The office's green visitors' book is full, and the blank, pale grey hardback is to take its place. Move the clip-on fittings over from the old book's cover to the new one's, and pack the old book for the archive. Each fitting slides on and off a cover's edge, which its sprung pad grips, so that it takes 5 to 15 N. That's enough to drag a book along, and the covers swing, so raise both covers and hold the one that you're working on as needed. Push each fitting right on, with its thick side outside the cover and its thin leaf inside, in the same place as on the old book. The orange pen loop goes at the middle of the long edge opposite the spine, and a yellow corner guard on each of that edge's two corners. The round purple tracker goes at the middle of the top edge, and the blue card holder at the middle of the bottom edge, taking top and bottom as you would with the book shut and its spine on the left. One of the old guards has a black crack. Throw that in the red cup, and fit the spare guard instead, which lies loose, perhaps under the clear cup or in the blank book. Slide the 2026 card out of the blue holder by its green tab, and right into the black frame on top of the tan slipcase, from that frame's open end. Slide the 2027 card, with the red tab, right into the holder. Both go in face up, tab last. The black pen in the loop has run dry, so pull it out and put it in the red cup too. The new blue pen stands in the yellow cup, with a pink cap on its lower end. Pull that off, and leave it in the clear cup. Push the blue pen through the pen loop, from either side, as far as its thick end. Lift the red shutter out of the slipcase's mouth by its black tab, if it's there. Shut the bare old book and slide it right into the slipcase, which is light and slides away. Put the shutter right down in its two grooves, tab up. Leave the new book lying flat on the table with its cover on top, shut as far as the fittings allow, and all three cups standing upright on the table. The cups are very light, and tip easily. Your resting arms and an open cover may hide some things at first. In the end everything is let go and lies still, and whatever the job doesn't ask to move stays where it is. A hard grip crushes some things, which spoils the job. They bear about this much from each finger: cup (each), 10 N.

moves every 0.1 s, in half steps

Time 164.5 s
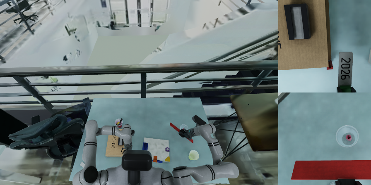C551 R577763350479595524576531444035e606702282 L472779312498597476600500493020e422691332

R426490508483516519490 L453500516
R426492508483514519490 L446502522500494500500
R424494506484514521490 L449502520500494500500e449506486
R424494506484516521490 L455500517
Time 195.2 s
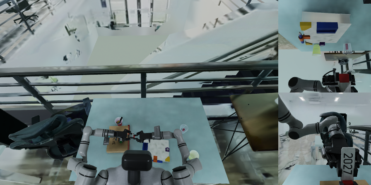C551 R482754343403522502502499600020e575737289 L482747342597524499502499600025e397733292

R500500500500500500495
R500500500500500500495
R500500500500500500495
R500500500500500500508
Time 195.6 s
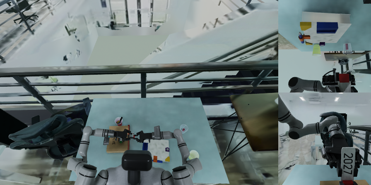C551 R482754343403522502502499600020e575737289 L482747342597524499502499600025e397733292

hold
hold
hold
hold
L500500500500500500518
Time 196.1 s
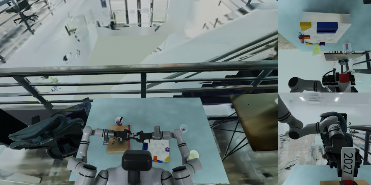C551 R482754343403522502502499600020e575737289 L482747342597524499502499600028e397733292

L500500500500500500518
L500500500500500500513
hold
hold
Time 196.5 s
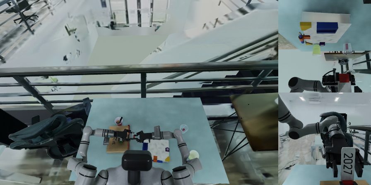C551 R482754343403522502502499600020e575737289 L482747342597524499502499600043e397733292

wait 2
R522494498 L490498499
R544490499 L480496500
R550494494491508491500 L464492501
R541502485481516483500 L452490502
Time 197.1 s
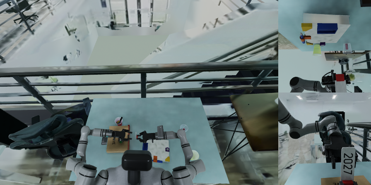C551 R489752341404526504506505600020e579735287 L477746342597524498502499600043e395732292

R527510480480520479500 L448488502
R519520481478522480500 L452488502
R512518479480522479500 L456490501
R513518481480522477500 L460492501
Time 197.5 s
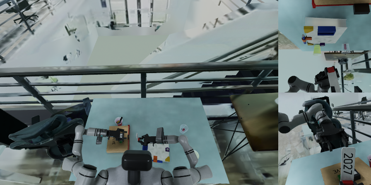C551 R492755337410541513523519595020e586733279 L468744343597524499502499600043e391729292

R511516481480522477500 L466492501
R513516481480522477500 L470492500
R512516479480520477500 L474492500
R511516481480520477500 L476492500
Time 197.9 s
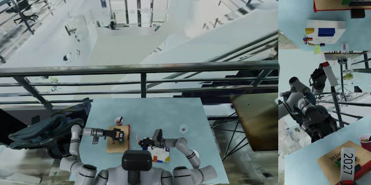C551 R494758332420557519542531585020e590729278 L462742343597524499502499600043e389726292

R511518491480520477500 L478492502
R512522499480520477500 L480494501
R511524507480518477500 L484494501
R509522509480518477500 L486494501
